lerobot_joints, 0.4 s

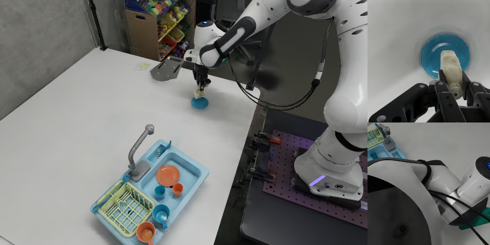R joints -53 48 24 -102 -31 142 -63, 555 -322 114, -1 0 -100, -80 60 1, 22. Camera 299 539 884, 24 -60 -76, -93 -38 0
{"j1.pos": -53.1, "j2.pos": 47.7, "j3.pos": 23.8, "j4.pos": -101.7, "j5.pos": -30.6, "j6.pos": 142.5, "j7.pos": -63.4, "grip.pos": 25}

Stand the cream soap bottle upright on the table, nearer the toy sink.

{"j1.pos": -52.4, "j2.pos": 45.7, "j3.pos": 23.7, "j4.pos": -106.2, "j5.pos": -31.3, "j6.pos": 144.8, "j7.pos": -60.9, "grip.pos": 0}
